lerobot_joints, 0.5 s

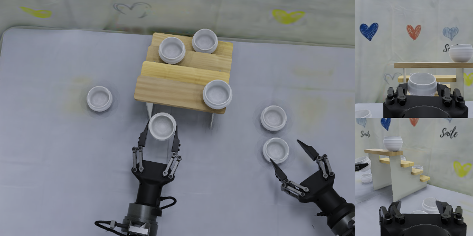R joints 85 -63 -128 92 24 12 -52, 389 -303 97, 77 58 -26, 60 -80 0, 76. L joints 63 -70 32 -90 -2 -18 -56, 423 -27 142, 99 -14 8, -14 -99 -1, 61. Camera 118 -74 1355, 26 1 -97, 5 -100 0
{"right_j1.pos": 84.8, "right_j2.pos": -62.6, "right_j3.pos": -127.8, "right_j4.pos": 91.8, "right_j5.pos": 24.2, "right_j6.pos": 11.7, "right_j7.pos": -52.0, "right_grip.pos": 85, "left_j1.pos": 63.0, "left_j2.pos": -70.4, "left_j3.pos": 31.9, "left_j4.pos": -90.3, "left_j5.pos": -1.8, "left_j6.pos": -17.5, "left_j7.pos": -55.6, "left_grip.pos": 68}

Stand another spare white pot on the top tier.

{"right_j1.pos": 84.8, "right_j2.pos": -62.6, "right_j3.pos": -127.8, "right_j4.pos": 91.8, "right_j5.pos": 24.2, "right_j6.pos": 11.7, "right_j7.pos": -52.0, "right_grip.pos": 86, "left_j1.pos": 63.9, "left_j2.pos": -68.2, "left_j3.pos": 28.4, "left_j4.pos": -102.3, "left_j5.pos": -0.9, "left_j6.pos": -9.2, "left_j7.pos": -57.1, "left_grip.pos": 49}
